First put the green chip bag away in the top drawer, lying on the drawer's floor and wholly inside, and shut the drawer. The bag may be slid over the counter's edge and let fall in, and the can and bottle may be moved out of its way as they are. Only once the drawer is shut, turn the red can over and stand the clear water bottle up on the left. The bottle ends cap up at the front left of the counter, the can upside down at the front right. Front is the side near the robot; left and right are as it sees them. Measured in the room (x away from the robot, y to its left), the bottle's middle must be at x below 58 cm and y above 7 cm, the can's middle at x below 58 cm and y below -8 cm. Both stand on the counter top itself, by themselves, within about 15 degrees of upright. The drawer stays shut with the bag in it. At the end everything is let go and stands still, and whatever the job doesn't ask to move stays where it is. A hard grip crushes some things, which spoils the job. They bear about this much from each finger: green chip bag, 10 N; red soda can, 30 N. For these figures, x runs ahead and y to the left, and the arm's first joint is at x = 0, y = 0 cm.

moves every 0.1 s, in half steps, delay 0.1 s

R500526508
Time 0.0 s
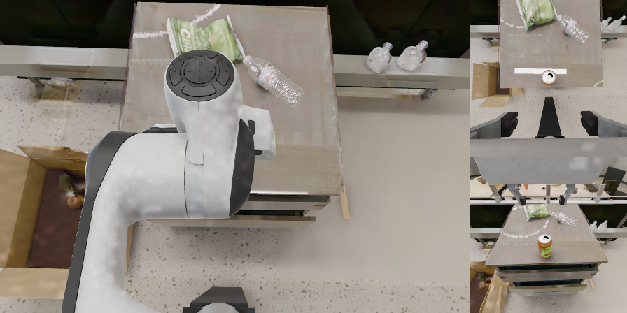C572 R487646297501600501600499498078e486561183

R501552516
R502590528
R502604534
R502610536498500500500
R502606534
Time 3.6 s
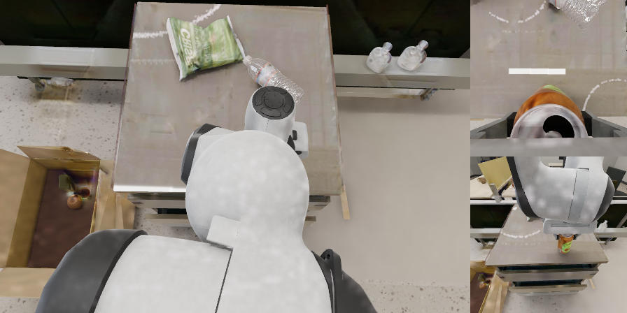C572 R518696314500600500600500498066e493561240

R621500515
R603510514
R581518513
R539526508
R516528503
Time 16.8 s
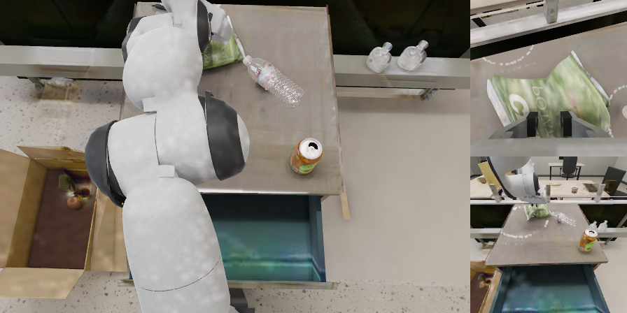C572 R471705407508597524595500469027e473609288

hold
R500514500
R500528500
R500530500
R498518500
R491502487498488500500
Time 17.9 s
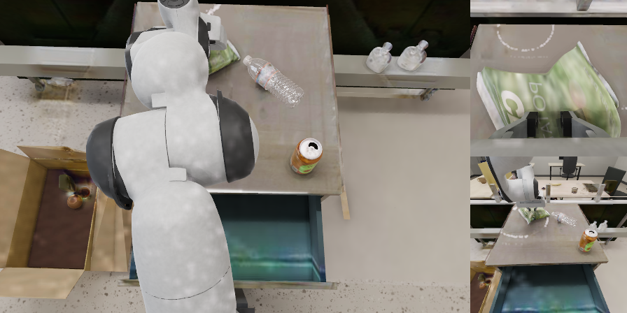C572 R465710395499598520599499511027e477602285

R489502425492440500500
R499502424492440498500
R507502413492438494500
R508502407490440495500
R511504391490448493500
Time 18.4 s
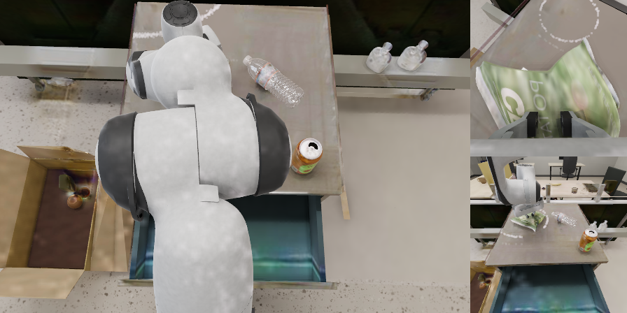C572 R464710374493599509577499564027e485589278

R511504381489454491500
R506502375489472489500
R503502378489488487500
R509500381491496485500
R513502379491500485500
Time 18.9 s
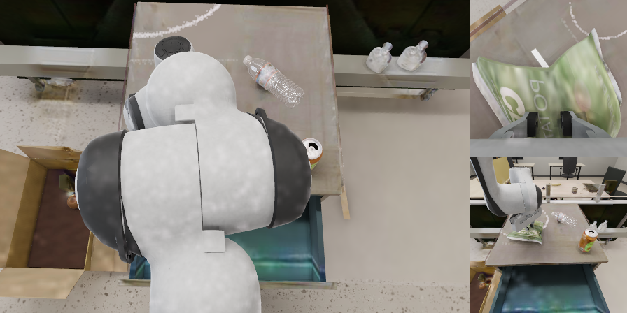C572 R466711343502600498560501580027e486577267

R521500379491502487500
R527500382491500487500
R530500392491500487500
R530500398493500486500
R527494420493502488500
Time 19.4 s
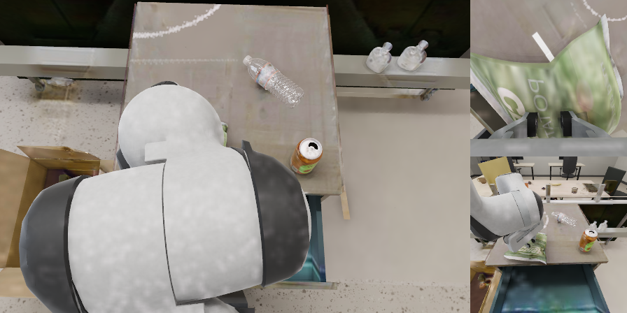C572 R472711313514598489560501580027e483567255

R522488437493504490500
R513472485485518489508
R505460522477532485508
R498470562471540482513
R497492576469542482509
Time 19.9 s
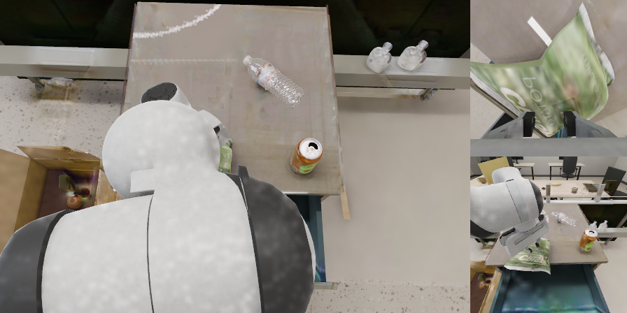C572 R475703311520593471576504565038e482567253

R501512580469540482514
R503506580471538482509
R500494574473536482513
R498496570473536484507
R502500564475532485511
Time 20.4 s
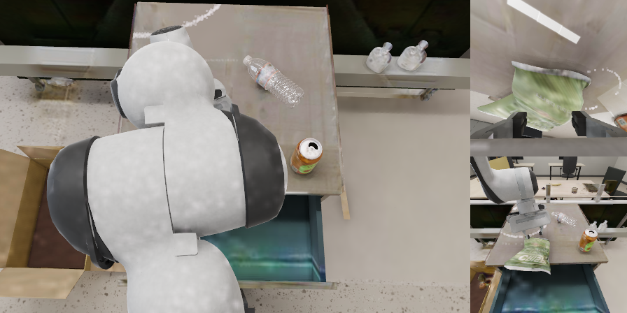C572 R475705329518579441594504533059e480581271

R502500560477530485506
R498498534487516491500
R499498514
hold
hold
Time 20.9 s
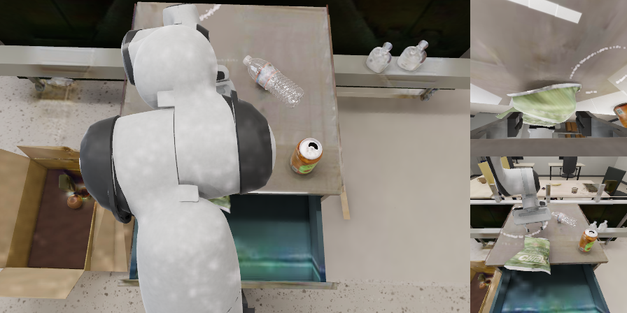C572 R475705336514571431598501521065e480593280

hold
hold
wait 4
R503530510500508500500
R507558520500516500500
R507578510500514502500
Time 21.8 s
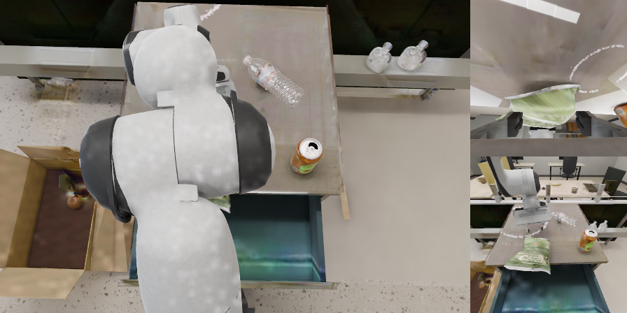C572 R476710338511572431599500515065e480594281

R502572496500508502500
R490534473
R488510461500498500500
R489496455500492500500
R487496455500486500500
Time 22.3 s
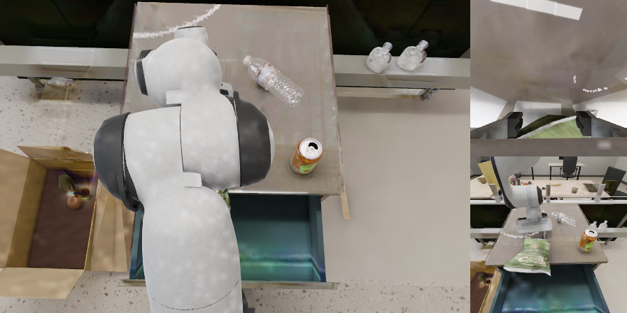C572 R476720331510571431599500515065e480598283

R489500459500488500500
R494500464502494500500
R500498470
R500498470
R498500470
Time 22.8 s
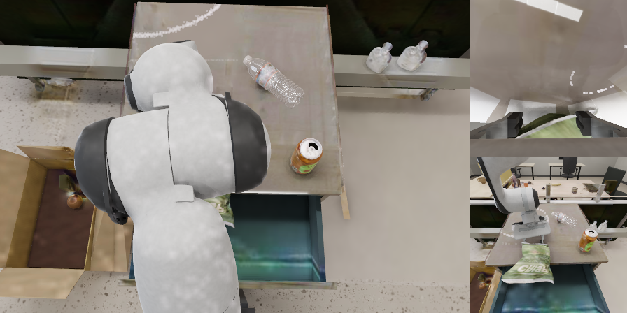C572 R474720322514572432598500520065e478592280

R498500470
R498498470
R498498470
R498498468
R498496464
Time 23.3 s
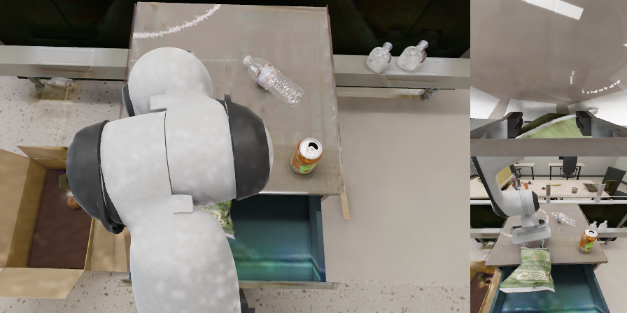C572 R474720315515572432598500520065e479586275

R506480442502502502500
R511466423504504502500
R543470409508508502491
R567486408510510501491
R593508410508512502485
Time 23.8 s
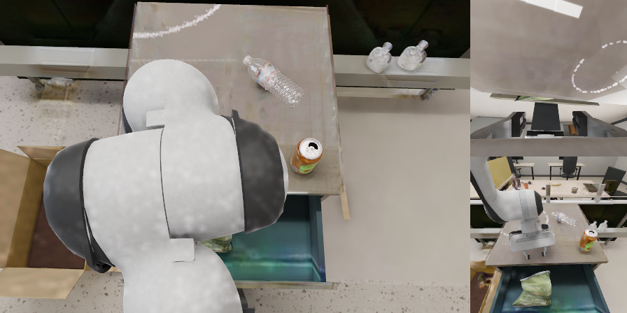C572 R482714296511574434599499515052e482576266

R601516414510510501490
R601518420510510501484
R599516416512510501500
R599518416514512501486
R597522414514514501500
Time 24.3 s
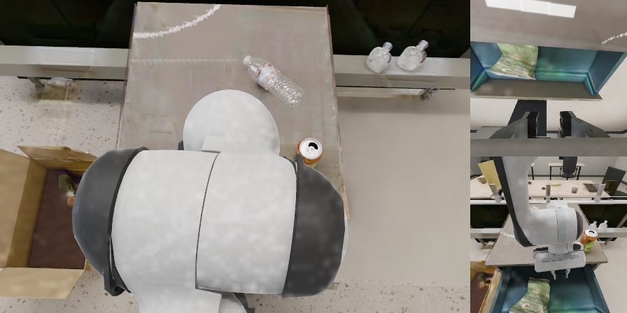C572 R508719274503581441600499504029e493570258

R595526412516516501487
R595528414518518501500
R593532412520520503489
R593534410520522503500
R591536414522522501494
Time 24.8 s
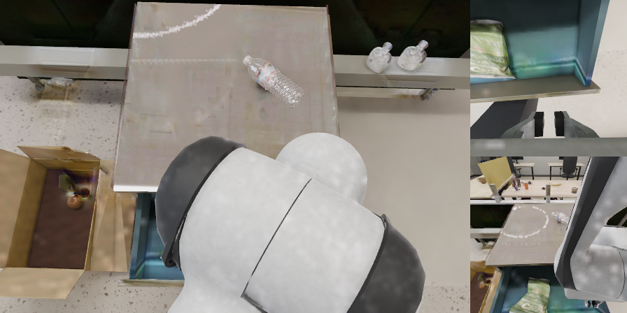C572 R533726250492589455599501485005e509572253

R587536417522522501500
R577538423520520503500
R570538430518520503500
R553558449514516501500
R538578460510510501500
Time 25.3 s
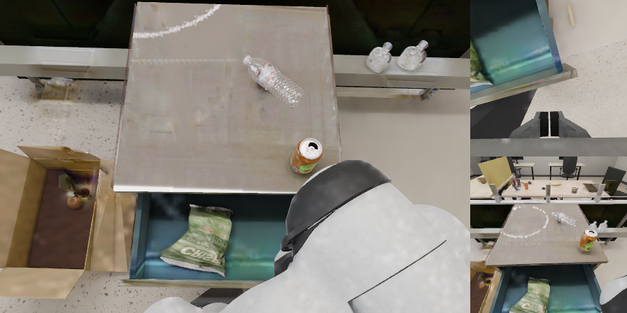C572 R553736230485595473594505467002e533582247

R513592479506504502496
R504590492
R496574498
R498568498
R500538498
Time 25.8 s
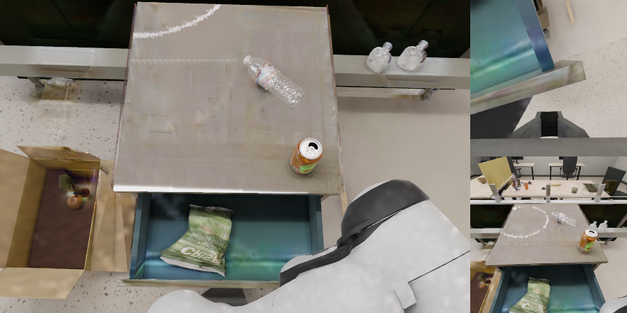C572 R554757226484596475594507466000e549600248

R502512502
R502496504
hold
hold
hold
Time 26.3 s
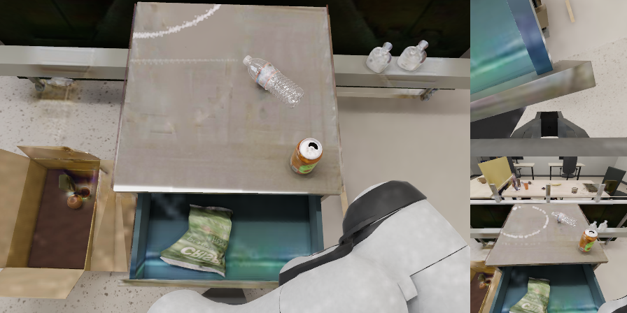C572 R554758226484596476594507465000e551604249

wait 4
R500500508
R499500516
R499500520
R499498522504500500500
R500496528508498500500
R500496534512496499500
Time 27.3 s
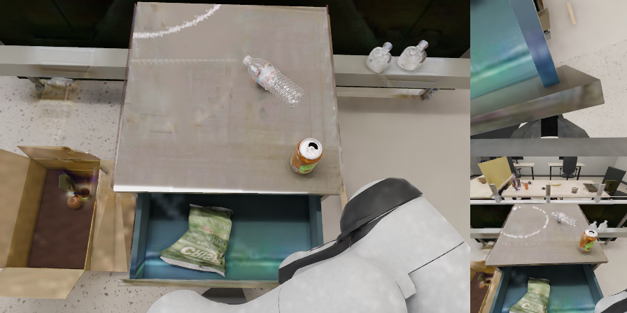C572 R554759230484596478594508466000e551604249

R499496546516494499500
R497498554516494501500
R496498560520494501500
R496498564520492501500
R494498570524492499500
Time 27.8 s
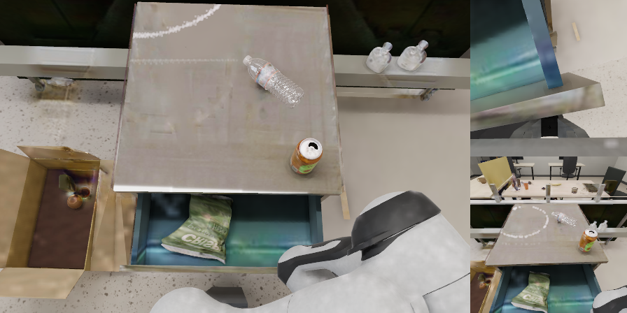C572 R554759243485599492596512474000e553604243

R495498574524492501500
R495500578526492500500
R495500576524492501500
R496500574524492501500
R495500574524490501500
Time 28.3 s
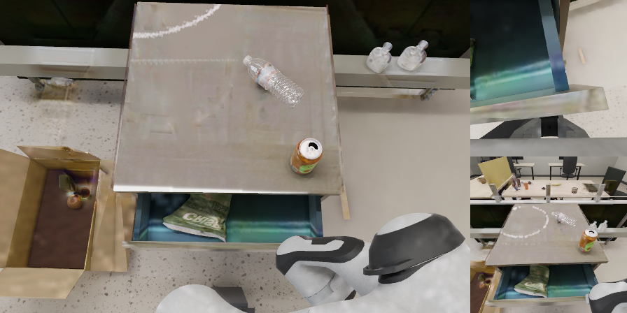C572 R553758262486598512597516484000e557607237

R493498577526490500500
R493498577526492500500
R493500577526492500500
R493500577524490501500
R492500571524490501500
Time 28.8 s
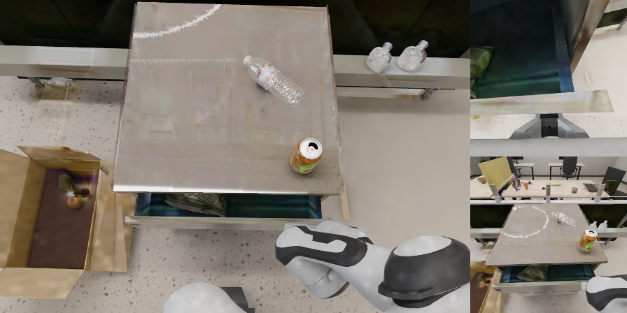C572 R553758281484593532598518497000e562614231

R492498565520492501500
R495498552518494501500
R495498544514494501500
R496498532512496501500
R495500524508496502500
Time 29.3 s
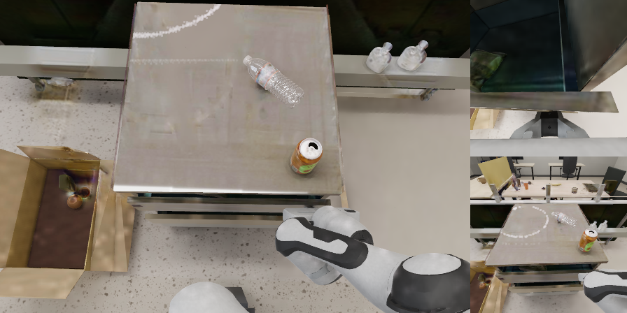C572 R552758293482588544598518504000e564622226

R495500512
R496500506
R494500506
R496500506
R496500506
R496500506
R496500506
R496500506
R495478484
R494456460
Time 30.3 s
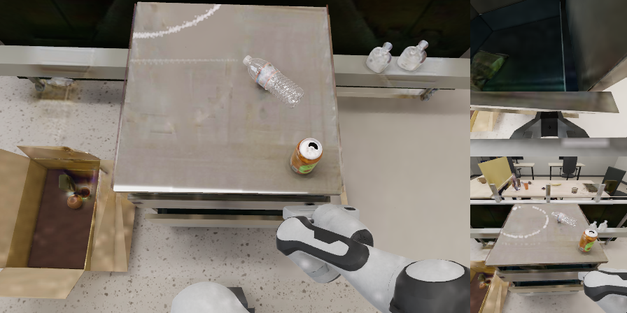C572 R552758294481587545598518506000e564619222

R492414438
R492388436
R486370463498500500514
R485366485498500500507
R482376503496496500516
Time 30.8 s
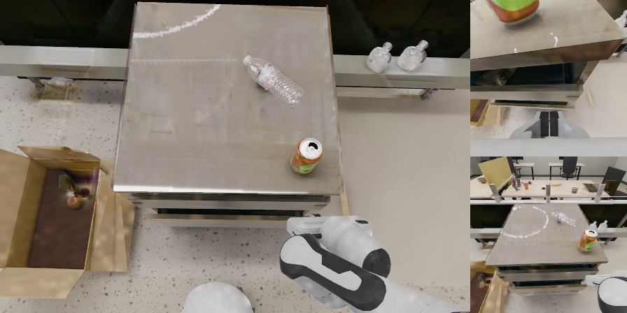C572 R551730284482587546598517505011e556598207

R484386505494494500507
R488404507490494501518
R487414513490492499508
R487424521488490499514
R487426523486490499509
